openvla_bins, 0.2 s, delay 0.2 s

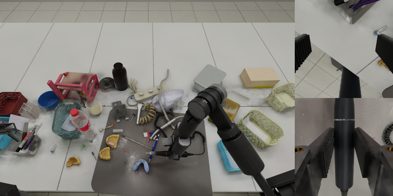R 100 231 687, -9 61 79, 5 -79 61, 24. L -525 180 614, -2 63 78, 76 -49 42, 74. Camera 771, 0 -57 -82

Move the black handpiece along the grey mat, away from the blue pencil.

139 141 137 127 124 128 47 128 128 128 128 128 128 253
